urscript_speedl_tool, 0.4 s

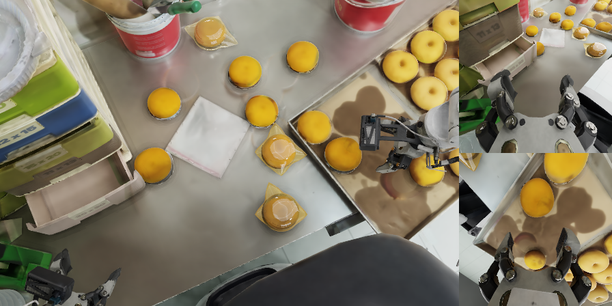R 342 913 275, -35 94 3, 16 3 99, 93. L -259 823 26, 27 40 88, 95 1 -30, 91. Camera 1001, 0 96 28, 100 0 0

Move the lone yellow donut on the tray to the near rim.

speedl(in_tool([-0.139, -0.009, -0.039, -0.03, 0.09, -0.01]), a=5) # right
rq_move(58) # right
speedl(in_tool([0.000, 0.000, 0.000, 0.00, 0.00, 0.00]), a=5) # left
rq_move(62) # left
